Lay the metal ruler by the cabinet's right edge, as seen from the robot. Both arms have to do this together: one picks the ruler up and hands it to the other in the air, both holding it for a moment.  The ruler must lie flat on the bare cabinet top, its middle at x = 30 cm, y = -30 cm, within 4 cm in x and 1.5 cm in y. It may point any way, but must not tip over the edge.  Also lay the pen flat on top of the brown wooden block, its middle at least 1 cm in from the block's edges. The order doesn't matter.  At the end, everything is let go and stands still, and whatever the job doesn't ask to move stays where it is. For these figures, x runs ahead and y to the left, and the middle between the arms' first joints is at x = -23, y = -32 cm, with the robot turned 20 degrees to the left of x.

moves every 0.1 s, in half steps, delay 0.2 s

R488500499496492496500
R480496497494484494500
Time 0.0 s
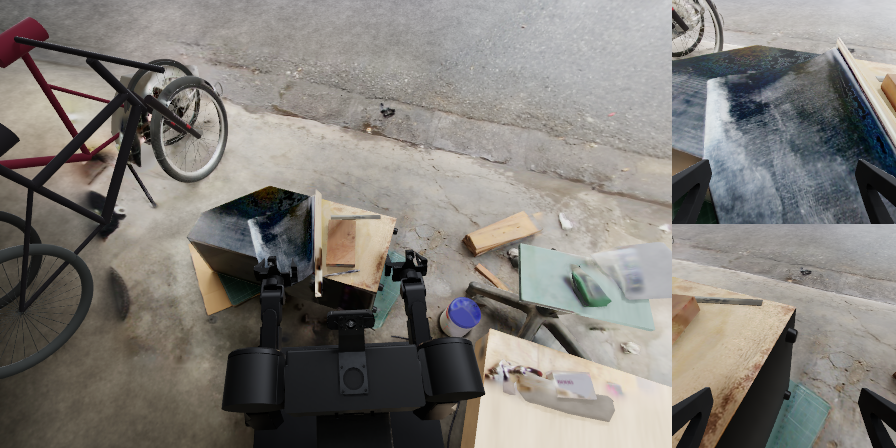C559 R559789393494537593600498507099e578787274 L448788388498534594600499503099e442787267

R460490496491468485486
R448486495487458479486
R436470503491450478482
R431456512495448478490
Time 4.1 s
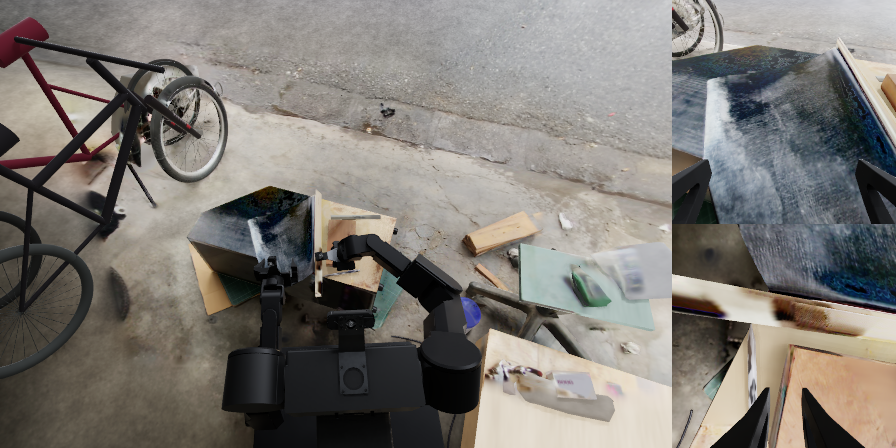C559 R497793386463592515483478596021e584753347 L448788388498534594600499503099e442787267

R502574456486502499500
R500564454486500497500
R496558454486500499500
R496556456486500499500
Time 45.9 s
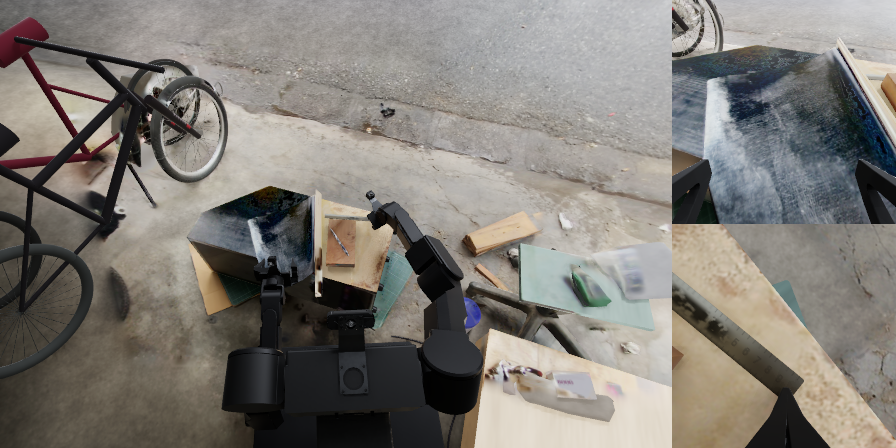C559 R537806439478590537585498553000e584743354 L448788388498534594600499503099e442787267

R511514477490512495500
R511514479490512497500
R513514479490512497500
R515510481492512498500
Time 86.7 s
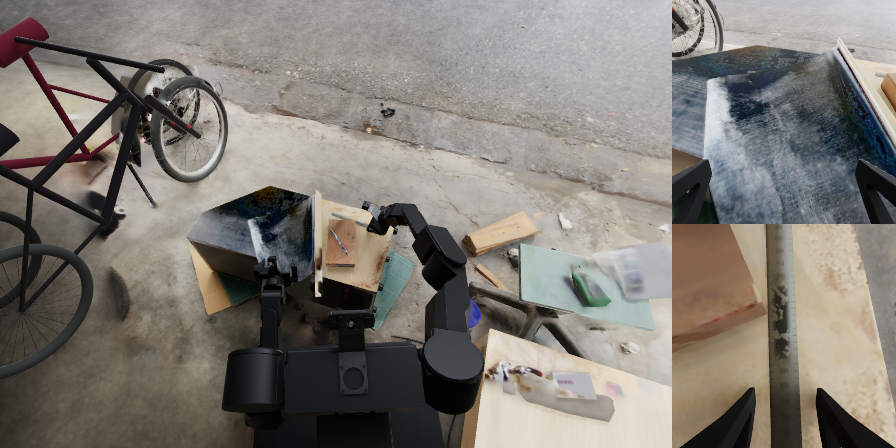C559 R533806433454586523544499590041e583731360 L448788388498534594600499503099e442787267

R499518490
R499518490
R499518490
R499518490
R499518490
R499518490
R499518490
R499518490
R499518490498500498460
R499518490498500498460
R501518490496500498474
R503518488496500498481
R505518490498502498481
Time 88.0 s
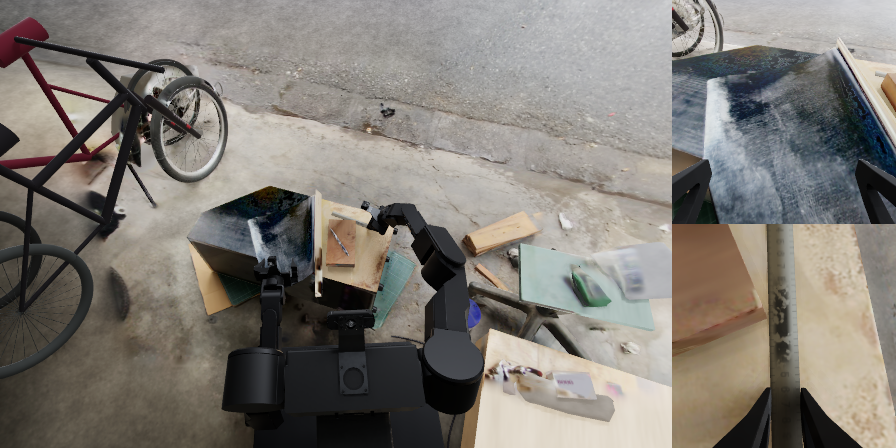C559 R532806433454586523544499590019e582731361 L448788388498534594600499503099e442787267

R503518488496500498481
R503518486
R503516490
R503516490
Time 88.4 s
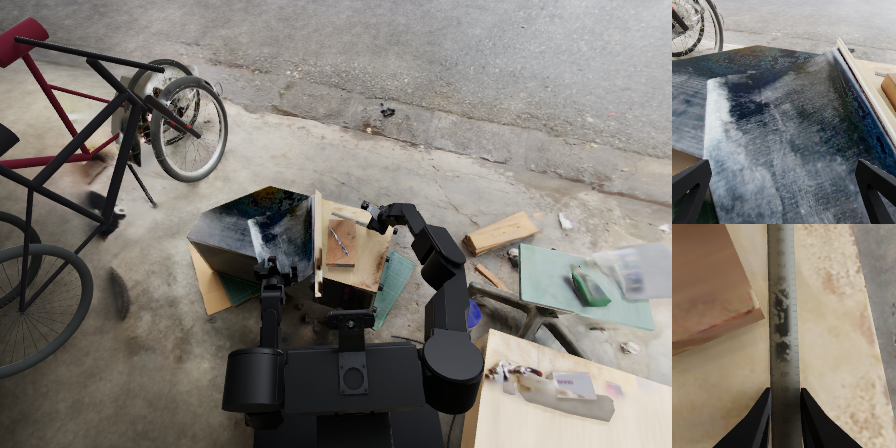C559 R532806433454586524544499590019e582731361 L448788388498534594600499503099e442787267

R503516490
R503516490
R503516490
R503516490
R503516490
R503516490
R503514490
R503516490
R503516490
R503516490
R504506492498500500490 L506496504500506504500
R504496496 L510494507500512508500
R506476502500500502490 L515490513501522516491
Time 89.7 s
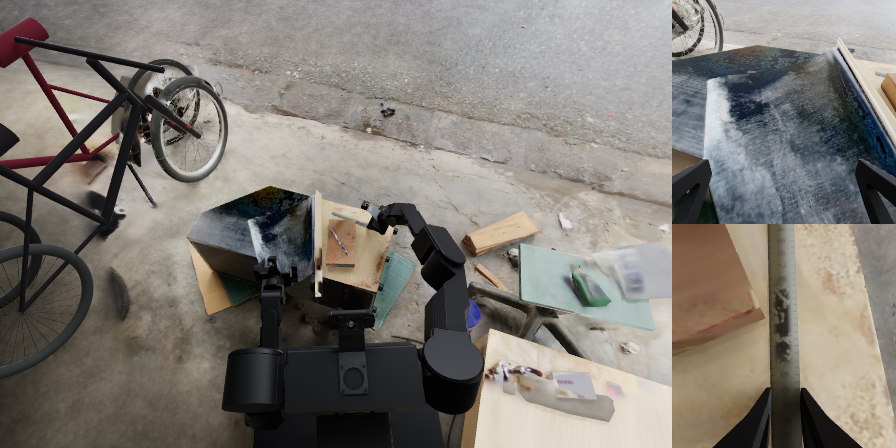C559 R532806433454586524544499590019e582731361 L449788388499535594600500502099e440787267

R507460510502500504490 L515482521501528522491
R507436512504500506490 L516476529501530524488
R505412518506502508490 L520478529503530522493
R499396518509500511490 L523484527501532522489
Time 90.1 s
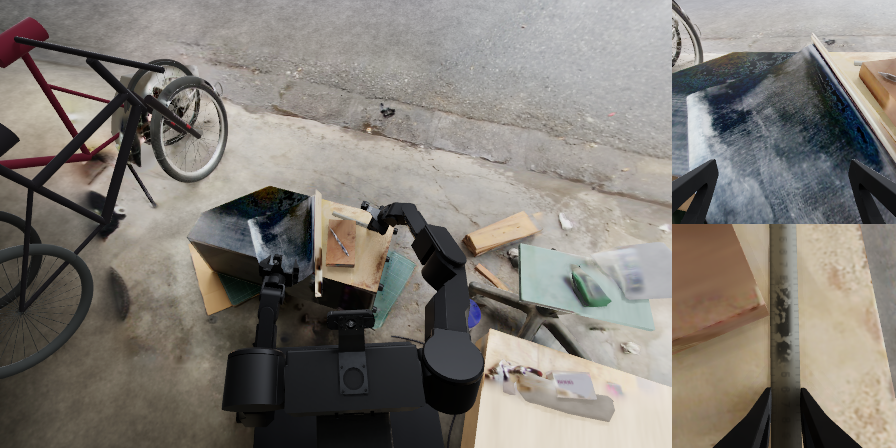C559 R534803432456587520544502590019e585730360 L454785391514535593597514480084e431785272

R493392514512498509490 L523488527499532524493
R493402510516494507490 L518484529501532524490
R492414504520492505490 L521482527501532524494
R492434496524490501490 L521486527501530524491
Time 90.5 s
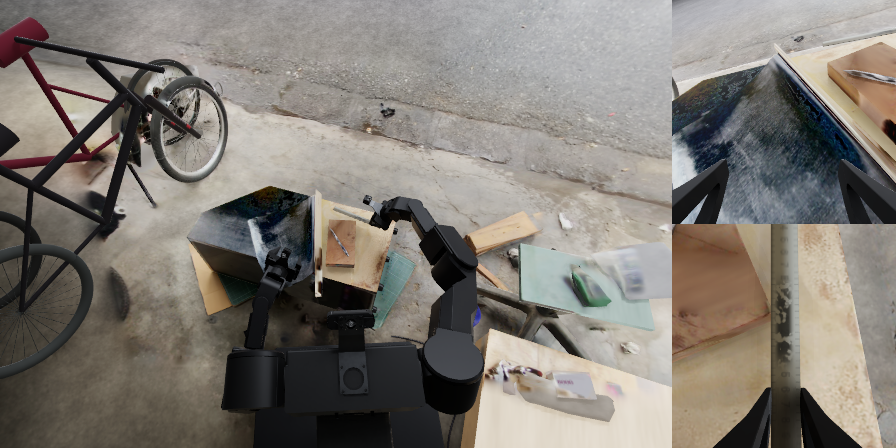C559 R533792431454586522542499591019e593729357 L461782395530538587586528458070e421780281

R491450485526486499490 L521486527501530524494
R490470471524484499490 L523488527501530524491
R490486461524484497490e540524468 L520488529501530524494
R491502451520484495490e538530466 L520490529501530524492
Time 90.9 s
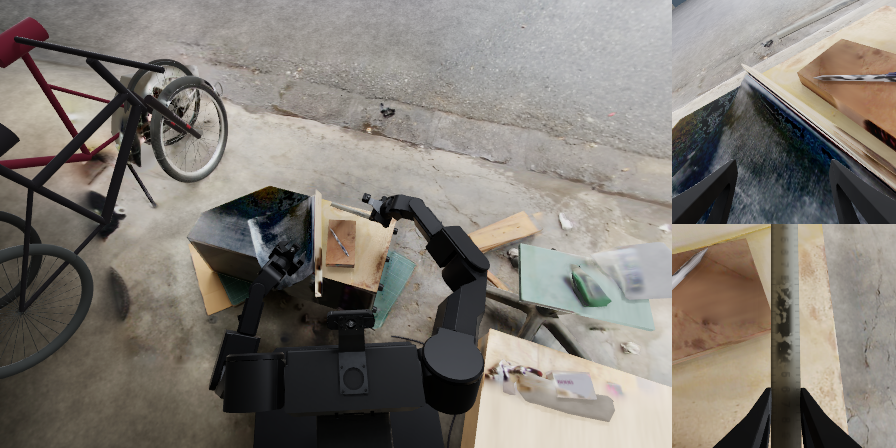C559 R532783431454583533536483592019e599729355 L467780398541543580571540442060e415775291

R489516441516484499490 L520490529501530524500
R491518441516484497490 L521492527501530524494
R495514444516484495490 L523494527501530524500
R493516444516484495490 L522496529501530526500
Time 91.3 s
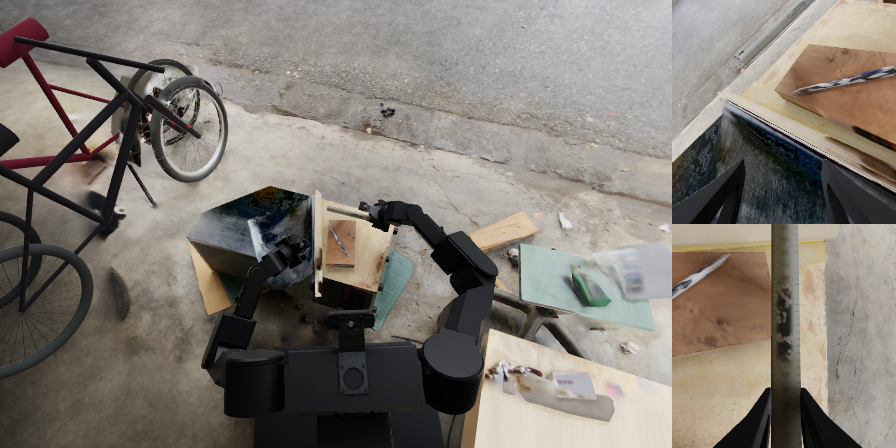C559 R530780425455579542525466591019e604730351 L474778402552550569548549428051e410768304

R491522439516484495490 L524498529501530524500
R493524440514484495490 L520496529501526522495
R495524444510486497490 L517500527499522520495
R498520454506490498490 L517498523499518516500
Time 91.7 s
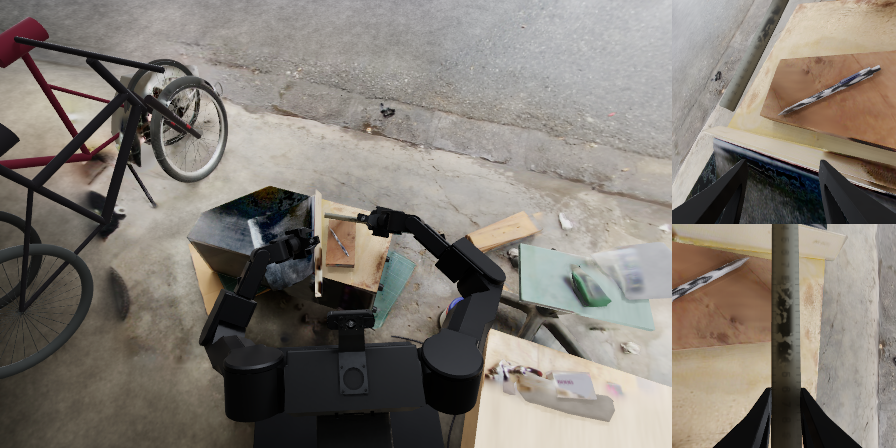C559 R528779420454574550513450586019e608731348 L481777405558558557522556420046e409760317

R500522460502492498490 L513498519499514512500
R502524464500494498490 L517498515499512510500
R504526466500496498490 L519498513500510508500
R506526466500496498490 L523494513502512506500
